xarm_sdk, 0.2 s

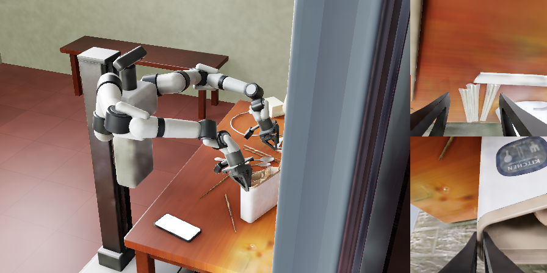R 578 -161 146, 50 -18 -85, 33 94 0, 6. L 522 357 30, 46 10 -88, -16 99 2, 51. Base. Camera 1038 -1513 1133, -36 80 -49, 91 42 0
right.set_servo_cartesian([578.1, -161.4, 145.8, 180.0, 32.1, 160.5])
right.set_gripper_position(57)
left.set_servo_cartesian([521.8, 356.9, 29.8, 178.4, 27.7, -171.6])
left.set_gripper_position(486)
base.move(0.0, 0.0, 0.0)

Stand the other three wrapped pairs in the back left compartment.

right.set_servo_cartesian([578.1, -161.1, 145.8, 180.0, 32.1, 160.5])
right.set_gripper_position(8)
left.set_servo_cartesian([545.8, 374.1, 27.6, 178.9, 28.2, -171.0])
left.set_gripper_position(504)
